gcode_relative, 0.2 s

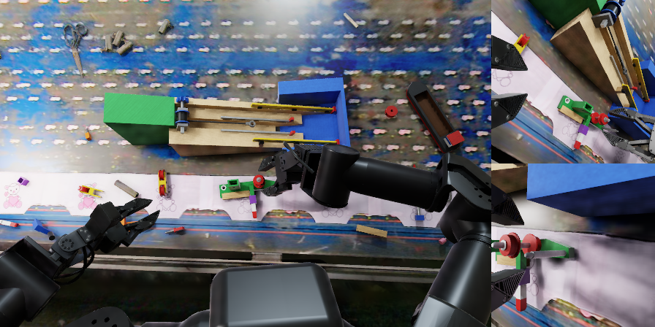R 360 12 67, -6 49 -87, -99 -12 0, 56. L 261 304 177, 46 -46 -75, -77 -63 -8, 29. Camera 153 -7 1102, 24 7 -97, 1 -100 -7

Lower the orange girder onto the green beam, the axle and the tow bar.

T1 G91 G1 X1.5 Y-13.0 Z22.9 A0.0 B0.0 C0.0 S56.7
T2 G91 G1 X-8.6 Y25.1 Z-29.1 A9.9 B4.7 C-6.2 S40.6
